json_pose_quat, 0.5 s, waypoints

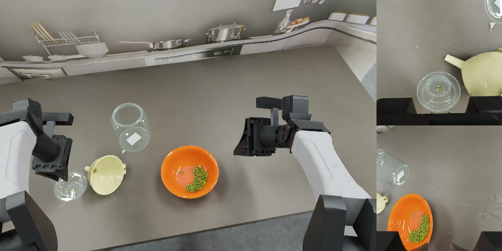R 364 -214 126, 52 49 -69, 16 -86 -49, 34. L 382 294 106, 14 -7 -99, -22 -97 4, 23. Camera -1 2 824, 57 -10 -82, -17 -99 0
{"right": {"position": [0.364, -0.214, 0.126], "rotation": [0.267, -0.920, -0.002, -0.286], "gripper": 0.034}, "left": {"position": [0.382, 0.294, 0.106], "rotation": [0.027, 0.991, -0.110, 0.075], "gripper": 0.023}}

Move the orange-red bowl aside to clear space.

{"right": {"position": [0.366, -0.176, 0.097], "rotation": [0.315, -0.914, 0.079, -0.244]}, "left": {"position": [0.380, 0.302, 0.129], "rotation": [0.043, 0.964, -0.231, 0.124], "gripper": 0.022}}
